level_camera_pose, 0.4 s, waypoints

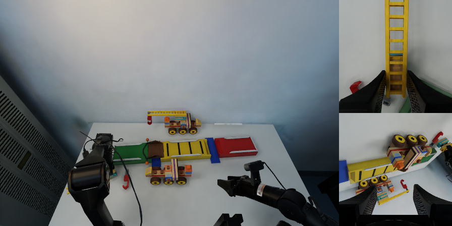R 208 660 275, -59 60 54, -80 -45 -39, 54. L -318 802 391, -18 98 -13, -50 3 87, 31. Camera 872, -1 72 70, 100 1 0
R552665319441560554420455461054 L420701348482598487450503587031

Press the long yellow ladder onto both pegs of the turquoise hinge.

R552665319441560554419455461053 L421699350480597489451500587000
